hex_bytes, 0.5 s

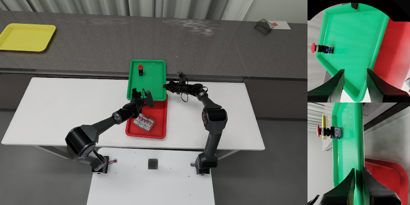R 98 882 609, -81 44 39, 48 88 -1, 11. L -62 829 496, 15 64 76, 23 72 -65, 38. Camera 1001, 2 87 48, 100 -2 0

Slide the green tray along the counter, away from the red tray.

800800800800800800FFF7DF8C47CE81E8309359E7
